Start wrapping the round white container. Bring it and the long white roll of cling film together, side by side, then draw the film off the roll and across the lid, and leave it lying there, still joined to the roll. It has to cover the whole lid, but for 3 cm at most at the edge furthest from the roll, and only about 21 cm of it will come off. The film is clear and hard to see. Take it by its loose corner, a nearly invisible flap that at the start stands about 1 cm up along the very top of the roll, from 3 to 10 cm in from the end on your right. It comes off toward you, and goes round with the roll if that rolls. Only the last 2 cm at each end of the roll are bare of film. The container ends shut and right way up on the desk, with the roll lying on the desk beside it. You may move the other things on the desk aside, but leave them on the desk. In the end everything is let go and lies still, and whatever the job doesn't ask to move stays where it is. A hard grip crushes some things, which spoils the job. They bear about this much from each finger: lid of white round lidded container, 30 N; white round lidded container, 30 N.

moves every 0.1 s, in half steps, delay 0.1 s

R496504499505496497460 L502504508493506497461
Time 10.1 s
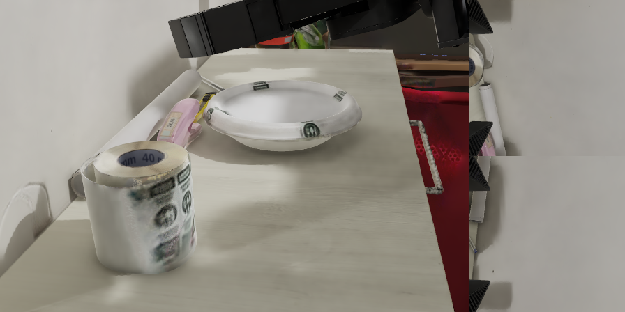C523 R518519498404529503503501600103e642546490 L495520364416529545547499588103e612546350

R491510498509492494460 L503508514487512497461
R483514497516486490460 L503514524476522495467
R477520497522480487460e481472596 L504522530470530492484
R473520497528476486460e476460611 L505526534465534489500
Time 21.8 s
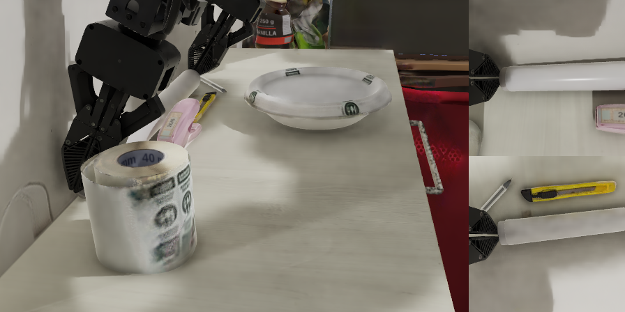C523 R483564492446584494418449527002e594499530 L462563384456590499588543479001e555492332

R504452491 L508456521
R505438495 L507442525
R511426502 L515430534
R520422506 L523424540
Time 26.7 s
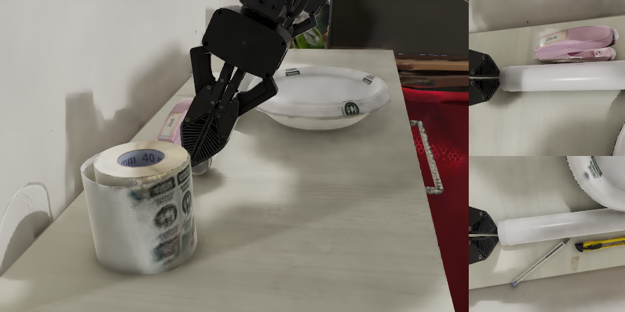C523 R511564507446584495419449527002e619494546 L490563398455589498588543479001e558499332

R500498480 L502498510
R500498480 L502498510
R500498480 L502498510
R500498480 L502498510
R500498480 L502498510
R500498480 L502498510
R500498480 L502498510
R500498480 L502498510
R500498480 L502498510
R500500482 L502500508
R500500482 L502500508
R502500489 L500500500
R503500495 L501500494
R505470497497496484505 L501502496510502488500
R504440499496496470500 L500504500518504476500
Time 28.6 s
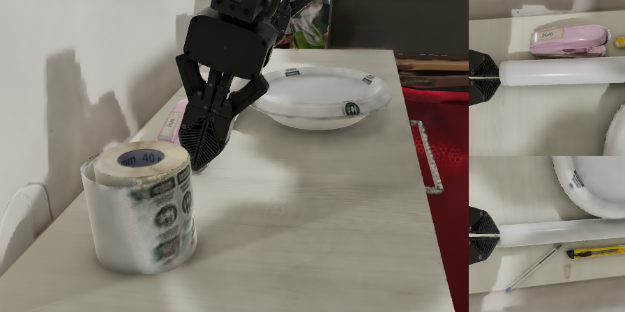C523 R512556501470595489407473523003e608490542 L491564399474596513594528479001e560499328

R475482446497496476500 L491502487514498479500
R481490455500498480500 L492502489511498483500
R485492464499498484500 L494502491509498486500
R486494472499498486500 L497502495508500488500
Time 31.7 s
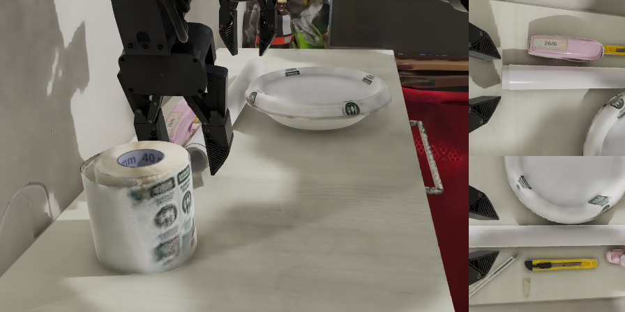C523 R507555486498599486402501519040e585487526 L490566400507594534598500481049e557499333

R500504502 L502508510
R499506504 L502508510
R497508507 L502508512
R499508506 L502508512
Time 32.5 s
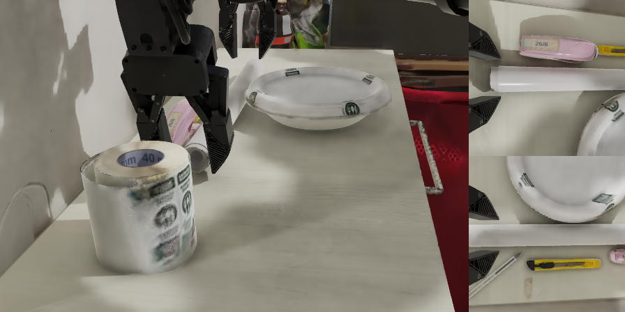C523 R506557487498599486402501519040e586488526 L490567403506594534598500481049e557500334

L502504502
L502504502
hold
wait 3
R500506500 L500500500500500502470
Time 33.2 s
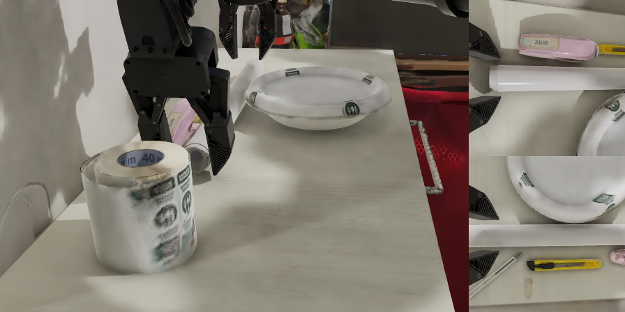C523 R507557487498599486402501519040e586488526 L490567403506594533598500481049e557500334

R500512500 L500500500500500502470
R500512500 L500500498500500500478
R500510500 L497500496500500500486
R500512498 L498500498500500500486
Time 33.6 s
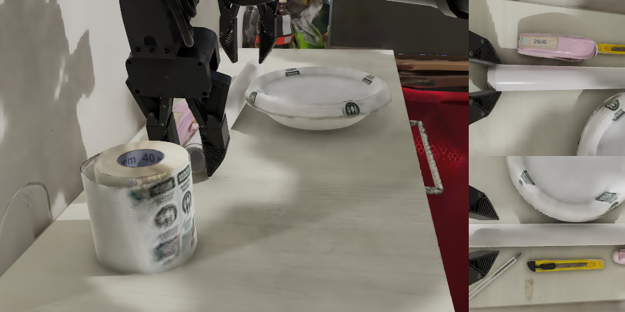C523 R506559488498599486402501519040e586489526 L490567404506594534598500481034e557500334

R500512498 L500500498500500500486
R501506496
R501502496
R499500496
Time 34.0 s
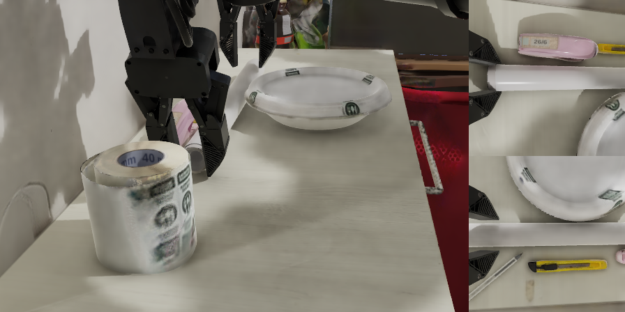C523 R506560488498599486402501519040e586490526 L490567403506594534598500481034e557500334

R499500496
R499500496
R499500496
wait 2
R500500498500498500461
R500500498500498500461
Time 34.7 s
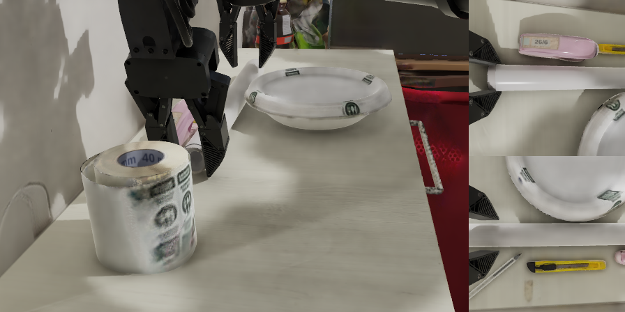C523 R506560487498599486402500518031e586490526 L490567403506594534598500481034e557500334

R500500500500500500470
R502502500500500500489
R502504502
R502504502
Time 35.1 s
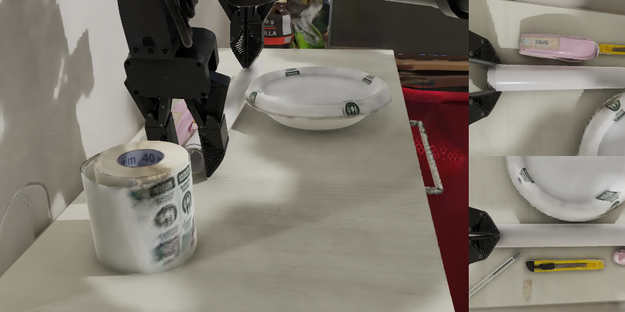C523 R506560487497599485402500518001e586489526 L490567403506594534598501481034e557500334

R502504502
R502504502
R502504502
R502504502
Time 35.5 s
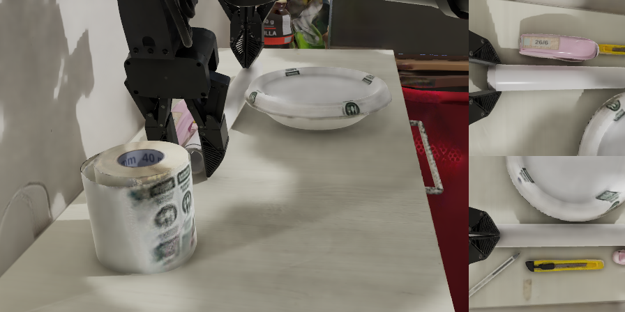C523 R506560487497599485402500518001e586489526 L490567403506594534598501481034e557500334

R502504502
R502504502
R502504502
R502504502
R502504502
R504488501
R506472501
R516450499
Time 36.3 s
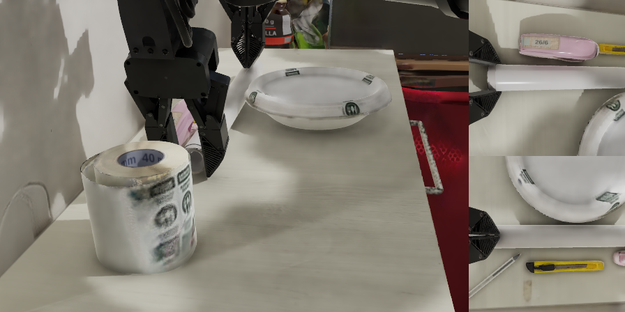C523 R507558487498599486402501518001e586488527 L490567403506594534598500481034e557500334

R522434496
R539440492
R553450489
R547468492
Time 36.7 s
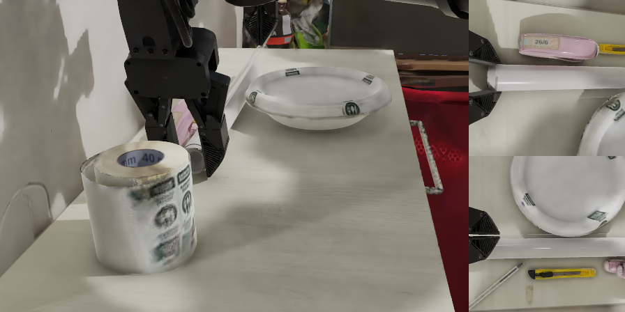C523 R515549486498599486402501519001e589485531 L490567403506594534598500481034e557500334

R549476490
R563482487
R553486489e523484522
R555490489e525484521
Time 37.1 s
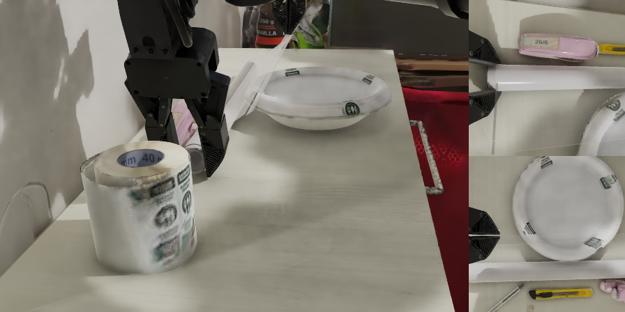C523 R526546483498599485402501518001e595484536 L490567403506594534598500481034e557500334

R563490491
R555492491
R555496491
R565496489
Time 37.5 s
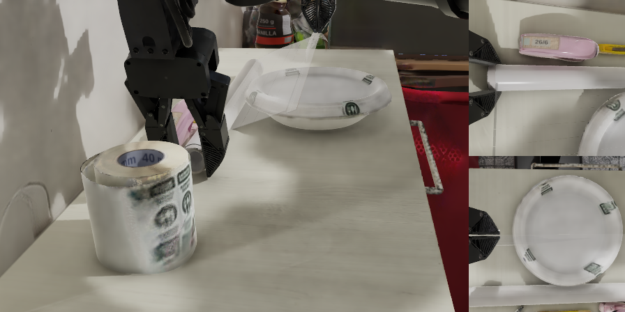C523 R537545482497599486402500519001e600482539 L490567403506594534598500481034e557500334

R555498489
R553502489
R555506489
R553506489
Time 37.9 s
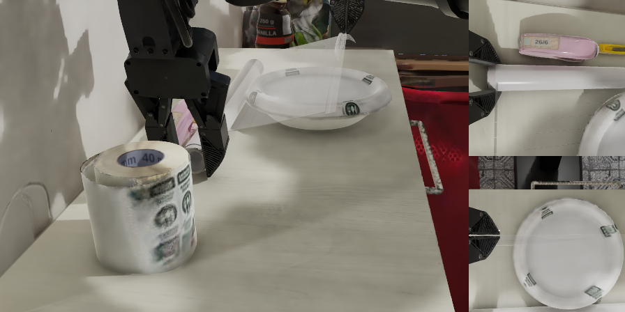C523 R548546479497599486402500519001e604483542 L490567403506594534598500481034e557500334

R533502493
R522510498
R518516498
R520518498
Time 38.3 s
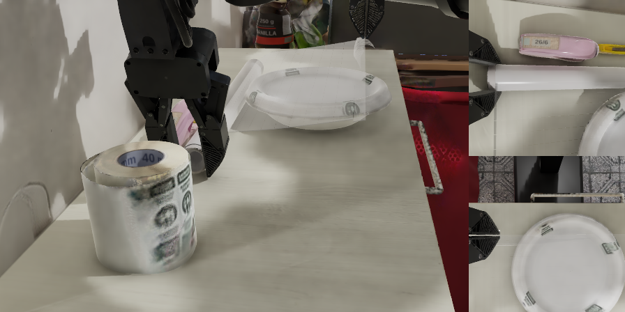C523 R553548478497599486402500518001e606485543 L490567403506594534598500481034e557500334

R516514497
R514510497
R512510498
R510510500
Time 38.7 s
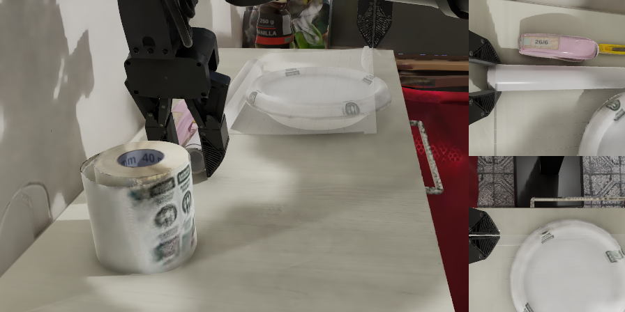C523 R556551478498599486402500518001e608487543 L490567403506594534598500481034e557500334

R512510500
R510506498
R506502499
hold
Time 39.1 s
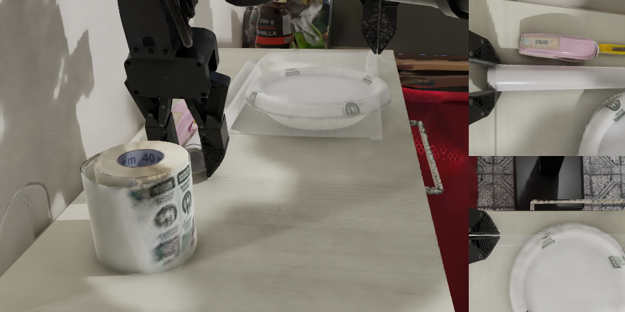C523 R557553478498599486402500518001e609488543 L490567403506594534598500481034e557500334

hold
hold
R500496500
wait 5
R500500500500500500530 L500500500500500500518
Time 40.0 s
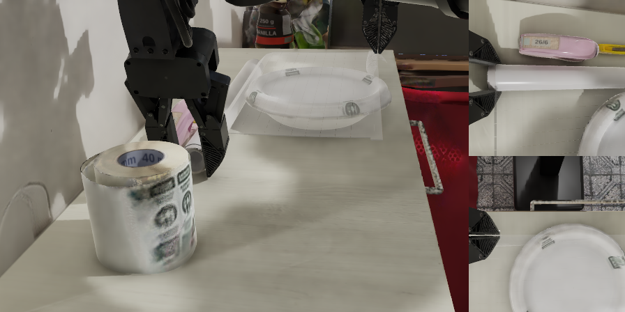C523 R557553478498599486402500518001e609488543 L490567403506594534598500481034e557500334

R500500500500500500530 L500500500500500500518
R500500500500500500524 L498498500500500500515
R500500500500500500509 L498498500500498500506
hold
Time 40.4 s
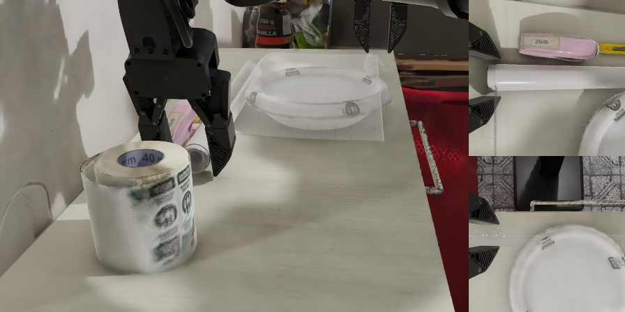C523 R558553478498599485402501518029e609488543 L490568403506594533598500481050e557500334

hold
hold
hold
R498492502 L499486496
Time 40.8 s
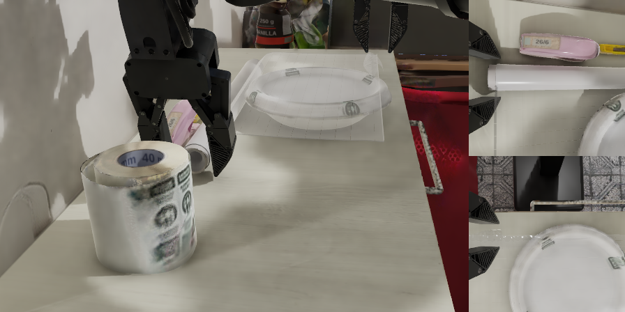C523 R558553478498599485402501518029e609487543 L490568403506594533598500482050e557500334

R499482504 L498474492
R499472504 L495456485
R499466504 L494446483
R497452507 L493426485
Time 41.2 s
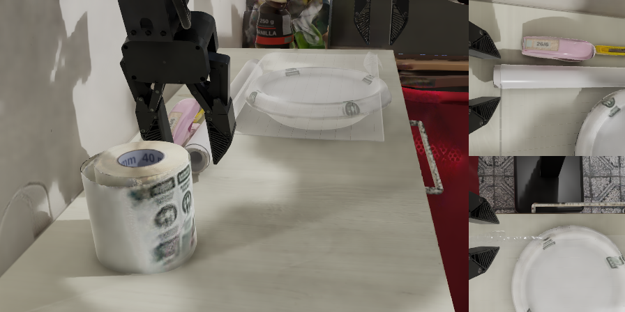C523 R558548478499599485402501518029e609485544 L490560401506594533598500481050e557497332

R498442509 L495414487
R494424511 L493402487
R497412513 L493400487
R492442510 L494438493
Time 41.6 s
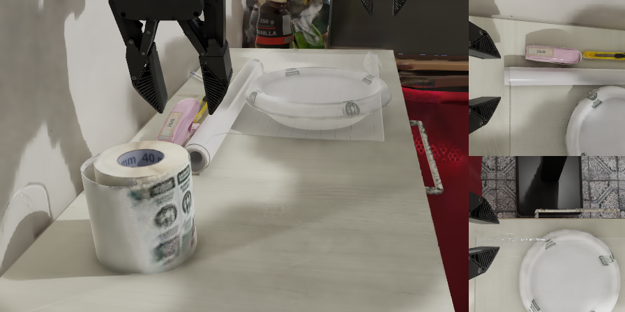C523 R559534480500599485402502518029e609479545 L490543398507594533598499481050e556491330

R493480504 L496476499
hold
hold
hold
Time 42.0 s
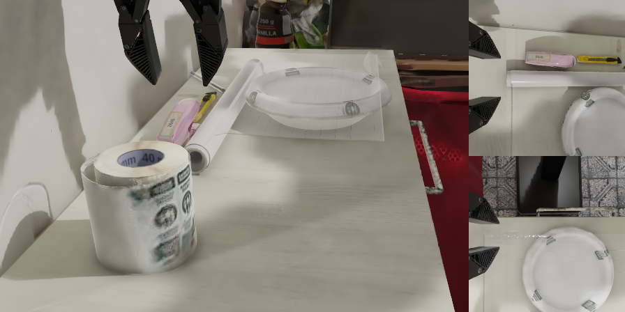C523 R558532481498599485402500518029e609476545 L489540398505594534598501482051e555489330

hold
hold
hold
hold
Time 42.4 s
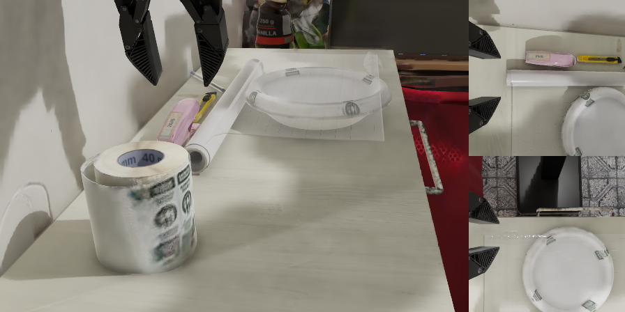C523 R558532481498599486402500518029e609476545 L489540398506594534598500482051e555489330

hold
hold
hold
hold
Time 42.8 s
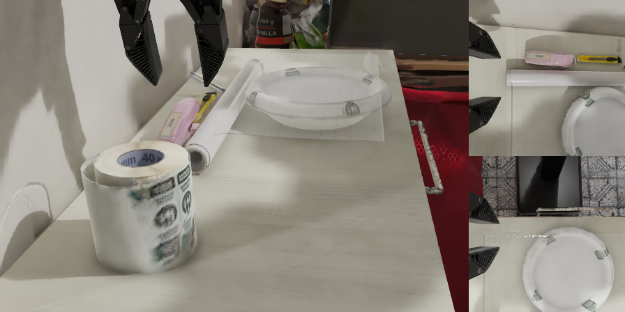C523 R558532481498599486402500518029e609476545 L489540398506594534598500482051e555489330

hold
hold
hold
hold
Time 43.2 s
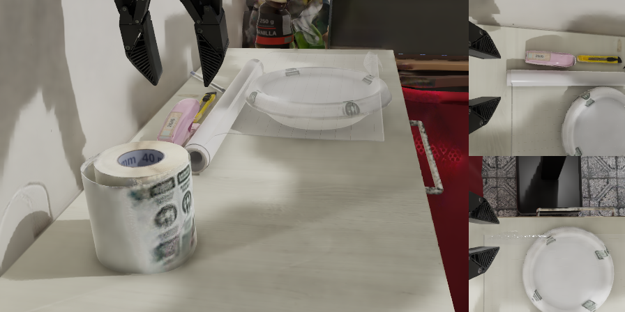C523 R558532481498599486402500518029e609476545 L489540398506594534598500482051e555489330

done
